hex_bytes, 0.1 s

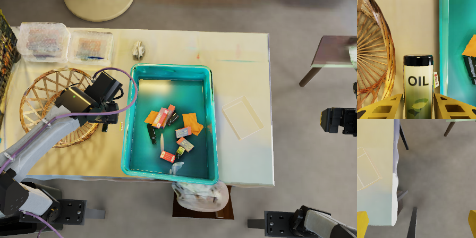R 440 804 257, -1 90 44, 100 2 -2, 93. L -222 948 319, 2 97 26, 100 0 -8, 24. Camera 1116, 0 95 30, 100 0 0

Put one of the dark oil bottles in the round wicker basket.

8008008008008008000008157438057F180682FC61
